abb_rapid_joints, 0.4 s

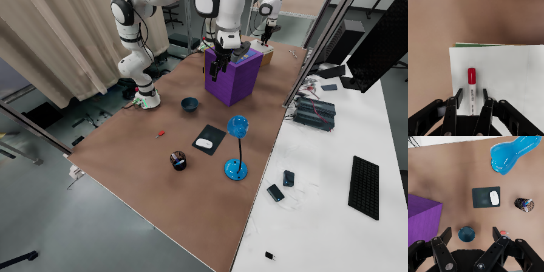R joints -2 10 0 -82 2 87 4, 588 -527 441, -9 3 -100, -8 -100 -2, 88. L joints 8 14 1 -119 0 131 33, 566 624 176, -3 -1 -100, -41 -91 2, 47. Camera 856 -1144 861, -29 51 -81, 87 49 -1
T_ROB_R: MoveAbsJ [-1.7,10.2,0.3,-81.8,1.5,87.2,4.2], vmax, fine, tool0;
T_ROB_R: g_MoveTo 87.9;
T_ROB_L: MoveAbsJ [8.1,13.7,0.8,-118.6,0.1,130.7,33.3], vmax, fine, tool0;
T_ROB_L: g_MoveTo 46.6;

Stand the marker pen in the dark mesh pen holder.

T_ROB_R: g_MoveTo 88.6;
T_ROB_L: MoveAbsJ [8.1,13.6,0.8,-119.6,-0.4,133.3,33.1], vmax, fine, tool0;
T_ROB_L: g_MoveTo 6.1;
